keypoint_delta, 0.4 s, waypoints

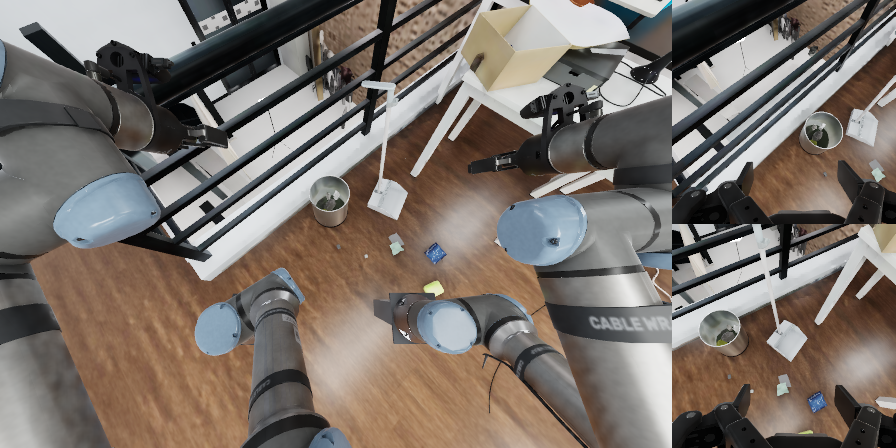R 370 413 296, -4 89 45, 98 -4 17, 88. L -291 365 319, 3 86 52, 100 -3 -1, 88. Camera 1322, 0 94 33, 100 0 0

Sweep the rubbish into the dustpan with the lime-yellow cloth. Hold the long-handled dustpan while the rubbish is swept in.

R576653501497515443469501517 L615567544512483513512491521
